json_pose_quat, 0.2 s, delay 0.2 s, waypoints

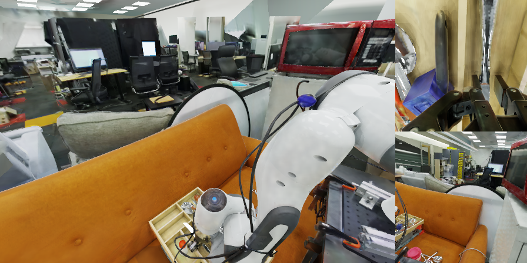R 538 336 194, 20 -4 -98, 17 98 0, 23. Camera 324 594 907, 55 -68 -50, -79 -61 -3
{"arm": {"position": [0.538, 0.336, 0.194], "rotation": [0.100, 0.086, 0.991, -0.011], "gripper": 0.023}}

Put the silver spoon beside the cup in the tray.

{"arm": {"position": [0.534, 0.316, 0.266], "rotation": [0.088, 0.046, 0.995, 0.005], "gripper": 0.024}}
